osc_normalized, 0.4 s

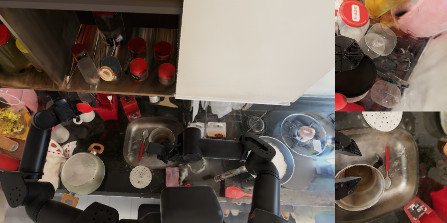R 371 96 78, 30 37 -88, 95 -21 24, 45. L 516 591 209, 34 42 -84, 64 -76 -12, 2. Camera 74 54 1197, 43 1 -90, 5 -100 1

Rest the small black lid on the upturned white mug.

[0.000, 0.000, 0.000, 0.000, 0.000, 0.000, 0.15, 0.054, -0.012, -0.004, 0.000, 0.000, 0.000, 1.00]
